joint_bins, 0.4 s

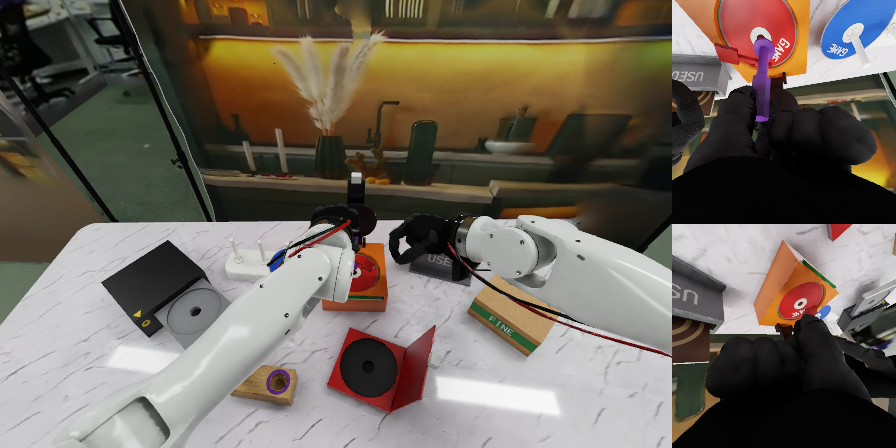R joints -37 -31 17 -93 -1 -1 12, 494 -146 179, -21 83 -52, -95 -6 29, 0, tips 15 -142 183, 12 -160 185, 10 -130 121, 20 -128 110, 29 -125 98. L joints 61 -84 -43 -91 83 36 -41, 534 -67 187, 12 -42 -90, 96 28 -1, 18, tips -36 142 181, -36 180 182, -16 137 116, -2 136 108, 9 134 100. Camera 74 -30 702, 71 1 -71, -1 -100 -2

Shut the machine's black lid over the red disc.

147 127 131 137 115 103 142 0 128 128 128 128 128 128 128 128 128 128 128 128 128 128 128 138 154 117 94 123 122 117 0 128 128 128 128 128 128 128 128 128 128 128 128 128 128 128
